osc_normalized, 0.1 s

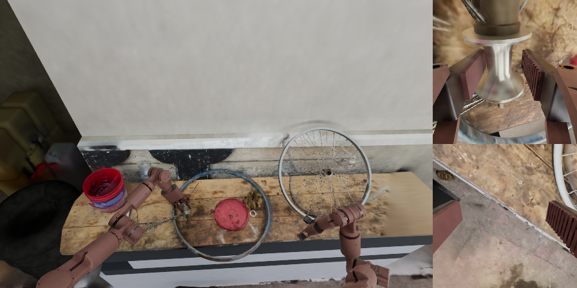R 392 -446 141, 29 0 -96, 62 -77 19, 81. L 534 157 36, -4 -41 -91, 30 -88 38, 38. Camera -91 -6 1190, 70 1 -71, 4 -100 3

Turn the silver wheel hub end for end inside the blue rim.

[0.000, 0.000, 0.000, 0.000, 0.000, 0.000, -0.98, 0.004, -0.006, 0.006, 0.136, -0.063, 0.009, 0.04]
